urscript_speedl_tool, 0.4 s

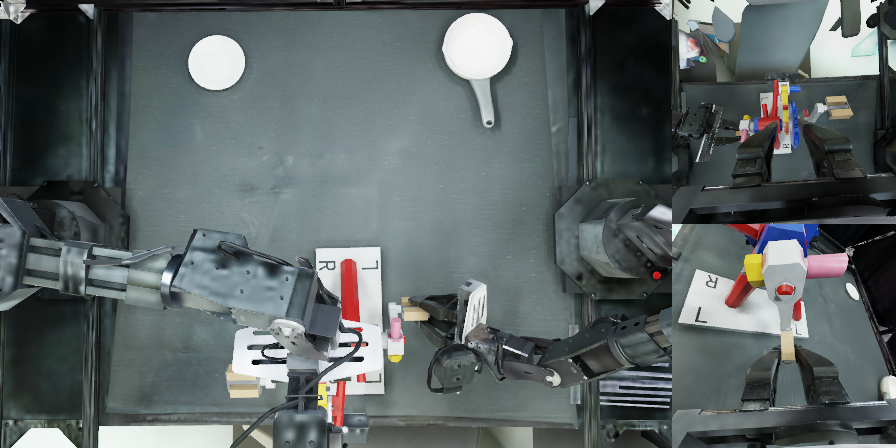R 119 758 -89, -77 58 27, -1 -43 90, 15. L -30 578 -142, 2 87 -49, -100 1 -3, 30. Camera 832, -1 100 6, 100 1 0

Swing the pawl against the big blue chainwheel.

speedl(in_tool([0.001, 0.002, 0.002, -0.01, -0.01, 0.00]), a=5) # right
rq_move(24) # right
speedl(in_tool([0.000, 0.000, 0.000, 0.00, 0.00, 0.00]), a=5) # left
rq_move(128) # left
